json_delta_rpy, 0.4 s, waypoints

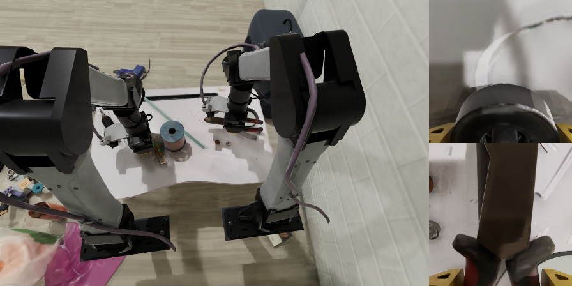R 312 -149 53, -3 -1 -100, 98 -21 -2, 44. L 290 149 17, -1 0 -100, 98 21 -1, 55. Camera -22 -4 650, 40 -11 -91, -13 -99 7

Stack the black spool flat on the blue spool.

{"right": {"position": {"x": -64.4, "y": -6.5, "z": -8.0}, "rotation": {"roll": 0.2, "pitch": -0.9, "yaw": 16.6}, "grip": 0.00}, "left": {"position": {"x": 0.1, "y": 0.0, "z": 0.1}, "grip": 0.16}}
